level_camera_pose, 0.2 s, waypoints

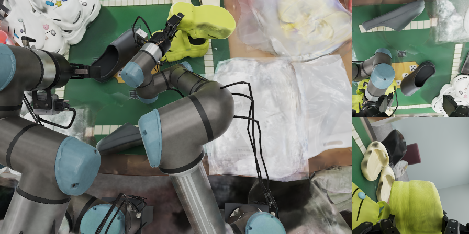R -8 769 649, 51 16 84, 26 -96 2, 64. L -263 553 318, 3 87 48, -100 0 6, 88. Camera 975, -2 94 33, 100 2 0
R498692412551516584526404502064 L434638330503587548400500506088

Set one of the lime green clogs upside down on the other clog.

R497693412550516585527404502025
